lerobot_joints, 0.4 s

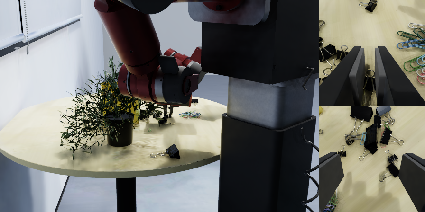R joints 139 -79 36 84 30 -78 -141, 514 -252 92, 48 23 -85, 28 -96 -10, 60. L joints -105 -123 154 -51 22 51 -29, 455 -91 28, 50 -45 -74, -72 -69 -7, 10. Camera -503 771 411, 73 -63 -28, -65 -76 0
{"right_j1.pos": 139.3, "right_j2.pos": -79.3, "right_j3.pos": 35.7, "right_j4.pos": 84.1, "right_j5.pos": 30.3, "right_j6.pos": -77.9, "right_j7.pos": -141.3, "right_grip.pos": 77, "left_j1.pos": -105.3, "left_j2.pos": -123.4, "left_j3.pos": 154.3, "left_j4.pos": -50.9, "left_j5.pos": 22.5, "left_j6.pos": 50.8, "left_j7.pos": -29.5, "left_grip.pos": 12}

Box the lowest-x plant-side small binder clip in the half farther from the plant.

{"right_j1.pos": 139.3, "right_j2.pos": -79.3, "right_j3.pos": 35.7, "right_j4.pos": 84.1, "right_j5.pos": 30.3, "right_j6.pos": -77.9, "right_j7.pos": -141.3, "right_grip.pos": 77, "left_j1.pos": -104.6, "left_j2.pos": -124.5, "left_j3.pos": 152.8, "left_j4.pos": -56.0, "left_j5.pos": 22.1, "left_j6.pos": 55.7, "left_j7.pos": -25.5, "left_grip.pos": 0}
